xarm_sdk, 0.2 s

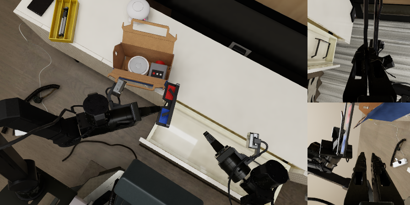R 373 -74 218, 34 93 -14, 10 -18 -98, 10. L 364 78 245, 70 -68 -23, 16 -17 97, 5. Camera 277 43 869, 15 9 -98, 51 -86 0
right.set_servo_cartesian([373.4, -73.8, 218.3, -98.2, -8.9, -19.1])
right.set_gripper_position(86)
left.set_servo_cartesian([363.7, 78.3, 244.5, 103.4, -0.3, 45.6])
left.set_gripper_position(39)

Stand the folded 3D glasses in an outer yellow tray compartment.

right.set_servo_cartesian([378.3, -90.1, 212.1, -102.4, -13.7, -19.3])
right.set_gripper_position(78)
left.set_servo_cartesian([374.9, 117.0, 250.1, 105.4, -0.3, 47.5])
left.set_gripper_position(0)
